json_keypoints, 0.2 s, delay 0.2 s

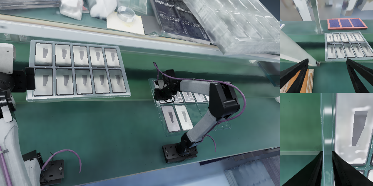R 327 -290 22, 24 -2 -97, 1 -100 2, 21. L 268 376 315, 83 1 -55, 1 -100 -1, 90. Camera -114 212 825, 47 -39 -79, -20 -92 33
{"right": {"points": [298.6, -288.6, 138.0, 327.2, -269.9, 21.2, 327.7, -311.0, 22.0]}, "left": {"points": [168.0, 375.2, 381.5, 268.3, 321.6, 314.6, 267.7, 431.2, 315.6]}}

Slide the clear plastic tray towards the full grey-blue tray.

{"right": {"points": [296.6, -235.0, 142.2, 325.5, -227.7, 25.6, 325.1, -247.7, 26.0]}, "left": {"points": [168.0, 375.2, 381.6, 268.3, 321.6, 314.7, 267.7, 431.2, 315.8]}}
